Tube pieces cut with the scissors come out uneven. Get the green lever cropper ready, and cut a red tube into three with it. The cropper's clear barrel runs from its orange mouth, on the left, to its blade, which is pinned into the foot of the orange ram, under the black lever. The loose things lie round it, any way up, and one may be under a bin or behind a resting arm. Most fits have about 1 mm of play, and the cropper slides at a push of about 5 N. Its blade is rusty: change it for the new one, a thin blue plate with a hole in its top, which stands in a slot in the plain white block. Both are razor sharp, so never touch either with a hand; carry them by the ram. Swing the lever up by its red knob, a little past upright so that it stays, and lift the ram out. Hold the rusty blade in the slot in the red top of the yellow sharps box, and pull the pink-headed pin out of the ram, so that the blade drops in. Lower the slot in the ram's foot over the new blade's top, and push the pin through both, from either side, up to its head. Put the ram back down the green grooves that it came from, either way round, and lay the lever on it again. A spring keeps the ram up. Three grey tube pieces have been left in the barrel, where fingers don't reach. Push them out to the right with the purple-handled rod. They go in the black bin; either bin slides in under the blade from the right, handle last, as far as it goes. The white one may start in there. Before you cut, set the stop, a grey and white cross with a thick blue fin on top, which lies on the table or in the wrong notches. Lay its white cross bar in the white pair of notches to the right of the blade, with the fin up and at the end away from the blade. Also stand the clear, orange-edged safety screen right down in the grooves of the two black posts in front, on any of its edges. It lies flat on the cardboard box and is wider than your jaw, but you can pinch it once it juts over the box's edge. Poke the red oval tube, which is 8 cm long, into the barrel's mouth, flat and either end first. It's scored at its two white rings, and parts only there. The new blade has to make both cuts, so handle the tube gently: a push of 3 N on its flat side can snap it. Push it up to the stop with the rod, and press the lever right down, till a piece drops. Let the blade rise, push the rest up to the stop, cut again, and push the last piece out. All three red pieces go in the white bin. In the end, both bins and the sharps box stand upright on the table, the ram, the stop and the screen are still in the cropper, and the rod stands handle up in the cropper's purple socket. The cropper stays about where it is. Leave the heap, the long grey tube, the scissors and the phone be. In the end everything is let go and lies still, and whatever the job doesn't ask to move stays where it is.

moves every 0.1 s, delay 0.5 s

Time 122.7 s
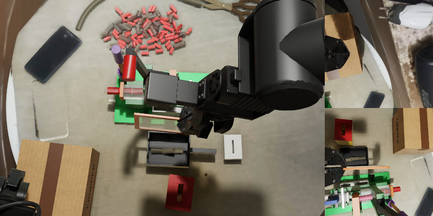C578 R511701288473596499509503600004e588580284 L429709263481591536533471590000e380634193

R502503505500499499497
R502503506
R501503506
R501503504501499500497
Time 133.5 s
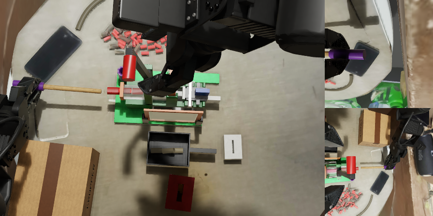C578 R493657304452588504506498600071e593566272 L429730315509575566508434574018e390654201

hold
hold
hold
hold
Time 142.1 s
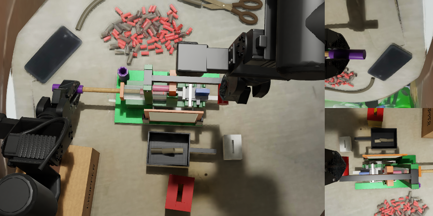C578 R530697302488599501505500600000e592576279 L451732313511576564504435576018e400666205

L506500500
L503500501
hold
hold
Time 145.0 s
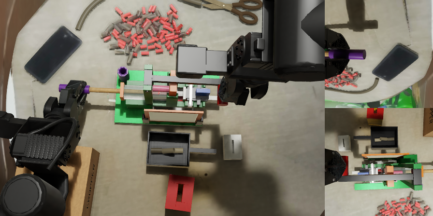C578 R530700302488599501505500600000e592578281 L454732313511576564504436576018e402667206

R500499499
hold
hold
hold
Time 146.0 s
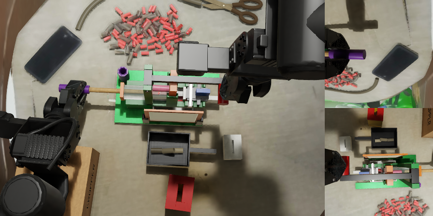C578 R531697302488599501505500600000e593576279 L454732313511576564504435576018e402667206

L509499500
L508499500
L508500500
L507500500
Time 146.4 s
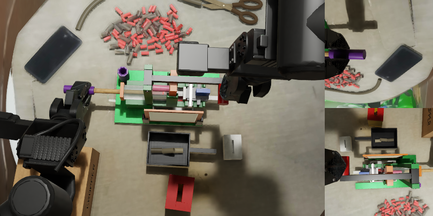C578 R531697302488599501505500600000e593576279 L457732312511576564504436576018e404669206

L504500500
L502500501
L502500501
L502500501
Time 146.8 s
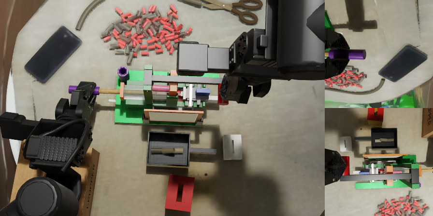C578 R531697302488599501505500600000e593576279 L460732312511576564504436576018e405670207

L502500500
L502500500
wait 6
R500504500 L500499500
R499509501 L498499500
R499518501
R499524500
R498527498
R496526498
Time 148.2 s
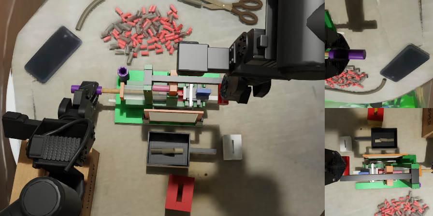C578 R530697302488599501505500600000e592576279 L461732312511576564504436576018e406670208

R497520499
R497515499
R502497499
R505483499
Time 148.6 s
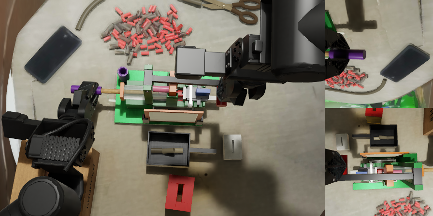C578 R529705303488599502505499600000e590580283 L461732312511576564504436577018e405670208

R506479501
R504482501
R502486501
R501488501
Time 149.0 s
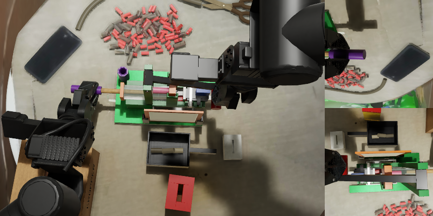C578 R528710302488599501505500600000e588583285 L461732312511576564504436576018e405670208

R501490501
R501492501
R501493500
R501493500
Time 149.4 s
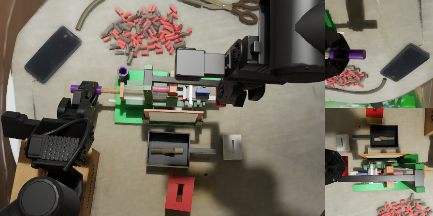C578 R530702302488599501505500600000e591579282 L461732312511576564504436576018e405670208

R500493500
R500494501
R500496501
hold
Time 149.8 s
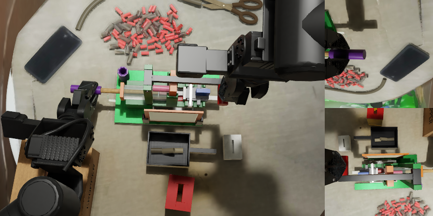C578 R530699302488599501505500600000e592577280 L461732312511576564504436576018e405670208

hold
hold
L507501499
L514501499
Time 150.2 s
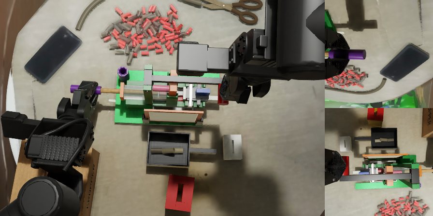C578 R530697302488599501505500600000e592576279 L461732312511576564504436576018e405670208

L521501498
L520500499500500499490
L513500500
L506500500
L486500501
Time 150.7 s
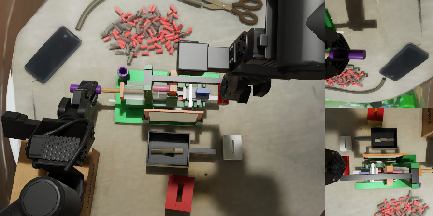C578 R531697302488599501505500600000e593576279 L463732312511576564504436576018e407671208

L472500502
L472500502
L473500501
L470500501
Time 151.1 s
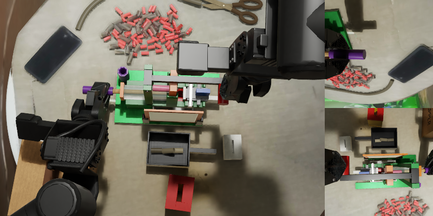C578 R531697302488599501505500600000e593576279 L467732312511576564503435576018e408672209

L464499502e486489487
L464499502e488489487
L463501501
L463500502
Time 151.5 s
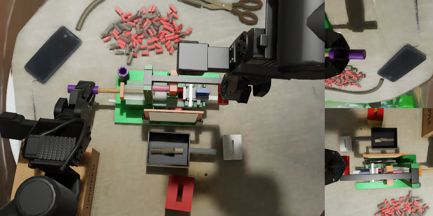C578 R531697302488599501505500600000e593576279 L457732312512576564503436576018e403668206

L473496501503502506490
L482492501506505512490
L498491498507507513490
L506489498508508514490
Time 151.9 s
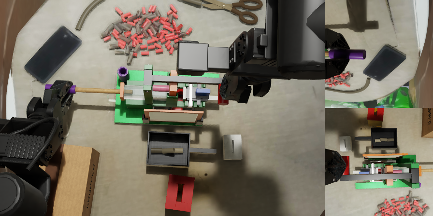C578 R531697302488599501505500600000e593576279 L445732313512576564503435576018e398664202

L511488498509508515490
L511489498508508515490
L513489498508508514490
L512486501509508514490
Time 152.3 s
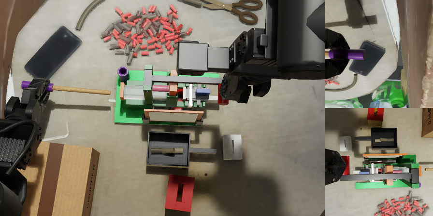C578 R531697302488599501505500600000e593576279 L434730314505573568514432572018e394659199

L514484502508508514490
L514483503508508514490
L515480506508509514490e504505500
L516479507508509514490e504505500
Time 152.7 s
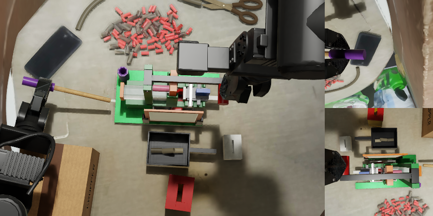C578 R531697302488599501505500600000e593576279 L436724314498563577538429559018e394659199

L516476508508508514490
L518475509508508514490
L521473511509509514490
L522474511509509515490
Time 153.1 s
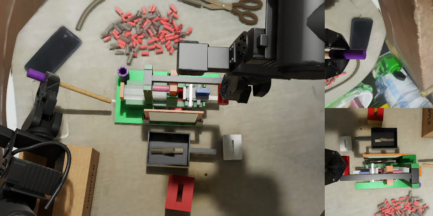C578 R531697302488599501505500600000e593576279 L442715316495550586562434542018e395660200

L523477510508509515490
L524480509508508515490
L526483507509508515490
L527486506508508515490
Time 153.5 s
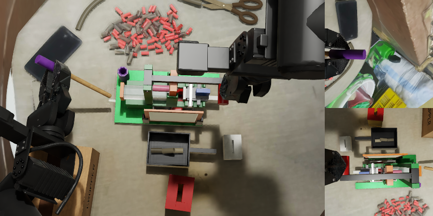C578 R531697302488599501505500600000e593576279 L447706319496539592577443528018e395661201

L527490505508508515490
L528490505508508514490e510509507
L518496502504505508490e507507502
L514496501504503507490
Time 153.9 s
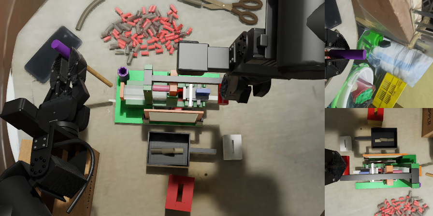C578 R531697302488599501505500600000e593576279 L457697323500527596591460511018e397662205

L516496502505504509490
L518496502505504508490
L512496502504503506490
L509502501502502504490
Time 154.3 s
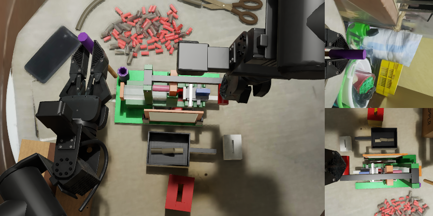C578 R531697302488599501505500600000e593576279 L467692325507517598598479497018e399664209

L508504501502502504490
L508505500501502503490
L507504501501502503490
L507504501502502503490
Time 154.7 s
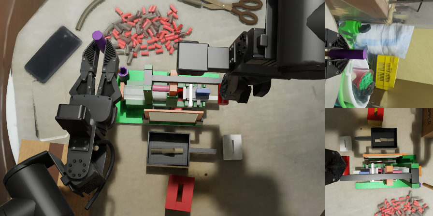C578 R531697302488599501505500600000e593576279 L473691325510510599599491491018e401666211

L506504501502501503490
L506504500
L504502500
hold
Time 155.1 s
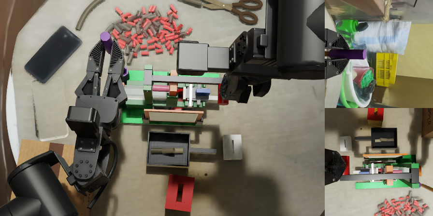C578 R531697302488599501505500600000e593576279 L475692325512509599599496488018e402667212

hold
hold
L501501500500503501490
L501503500500505501490
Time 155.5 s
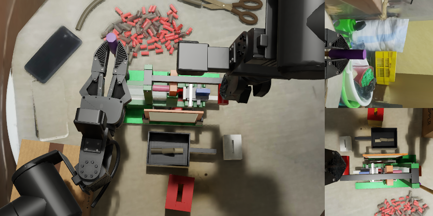C578 R531697302488599501505500600000e593576279 L477694326513508599599499487018e404667212

L499504500500504500490
L500505499501504500490
L500509500
L498514500
L501518499
L501519498
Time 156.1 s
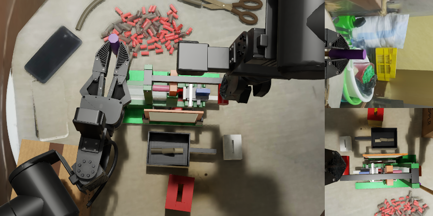C578 R531697302488599501505500600000e593576279 L478695325517508598598500483018e403667212

L501520498
L500516498
L500512499
L500510499
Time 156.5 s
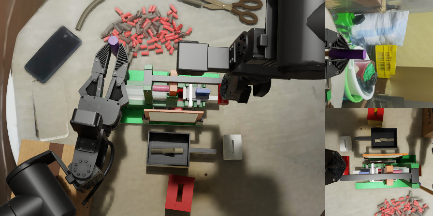C578 R531697302488599501505500600000e593576279 L478698326520506598598500480018e404667212

L501508499
L501507499
L501507499
L501507499
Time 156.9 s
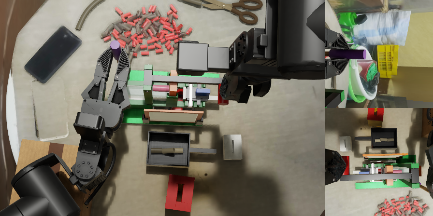C578 R531697302488599501505500600000e593576279 L478704326520506598598500480018e406670212

L501506499
L501503499
L501501498
hold
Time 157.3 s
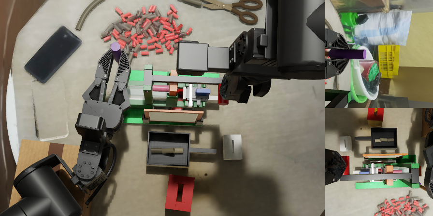C578 R531697302488599501505500600000e593576279 L478707326520507598598500480018e407671212

hold
hold
hold
L500501499499500500519
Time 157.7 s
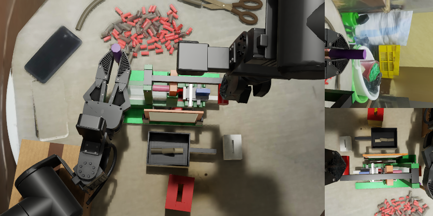C578 R531697302488599501505500600000e593576279 L478709326520507598598500480018e408671212

L500501499499500500519
L500501500500500500516
L499501501500500500507
hold
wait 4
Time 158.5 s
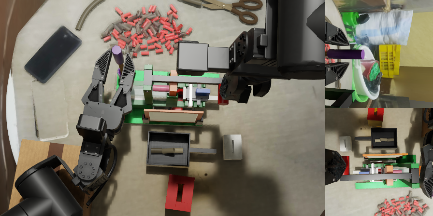C578 R531697302488599501505500600000e593576279 L478709325520507598598500480035e408671211

hold
R500490491500500500540 L496498486
R500482484500500500540 L494497474
R499480485500500500540 L494499470
R499488492500500500533 L497500482
R499491494501500500522 L495498487
R500490492500500500512 L493495487
R500490492 L493496487
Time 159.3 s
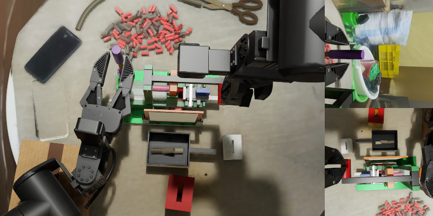C578 R531694299488599500505500600017e593575278 L477708322520507598598500480036e406670210

R500492494 L495496489
R500494495 L496497491
R499494496 L497498493
R499495497 L497498493
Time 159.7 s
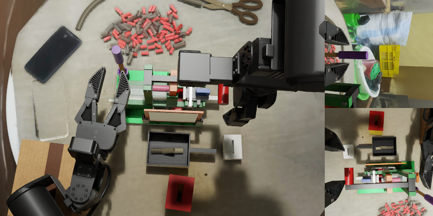C578 R531689295489599500505501600059e595571275 L475707314520507598598500480036e402668205

R500495497 L497498493
R500495496 L497498493
R500496497 L497498494
R500498499 L498499497
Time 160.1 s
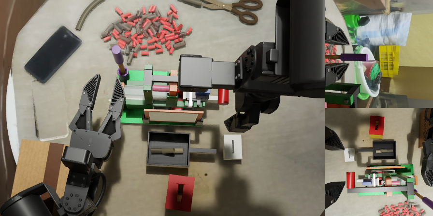C578 R531686293488599500505501600059e596570273 L473705311520507598598500480036e400666203

hold
hold
hold
hold
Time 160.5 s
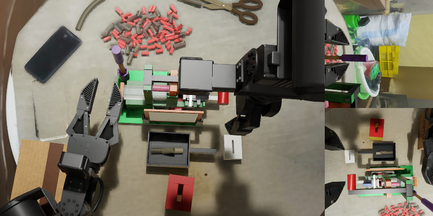C578 R531684291488599500505501600059e596569272 L472705309520507598598500480036e399665202

hold
hold
hold
hold
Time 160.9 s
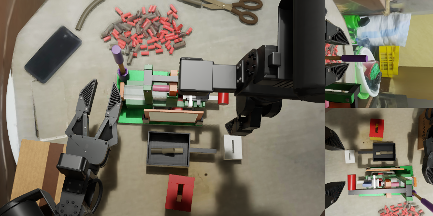C578 R531684291488599500505500600059e596568272 L472704308520507598598500480036e398664201

hold
hold
hold
hold
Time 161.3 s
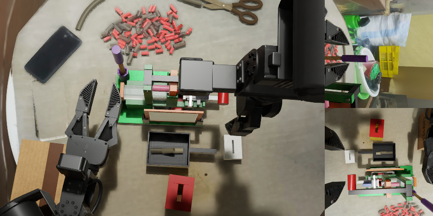C578 R531684291488599500505500600059e596568272 L472704308520507598598500480036e398664201

hold
hold
hold
hold
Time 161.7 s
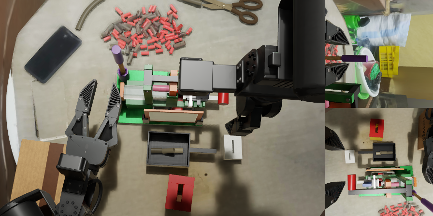C578 R531684291488599500505500600059e596568272 L472704308520507598598500480036e398664201

done
